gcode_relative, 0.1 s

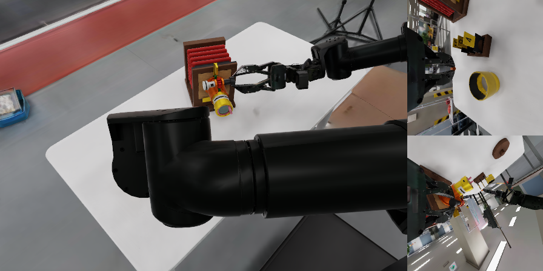R 535 -62 163, 64 77 -8, 41 -25 88, 28. L 628 313 87, 68 -14 -72, 18 98 -3, 10. Camera 73 535 789, 45 -44 -77, -70 -71 0

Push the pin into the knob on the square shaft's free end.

T1 G91 G1 X0.0 Y0.0 Z0.0 A0.0 B0.0 C0.0 S0.0
T2 G91 G1 X-4.0 Y-13.4 Z7.3 A-0.5 B1.5 C-0.6 S0.0
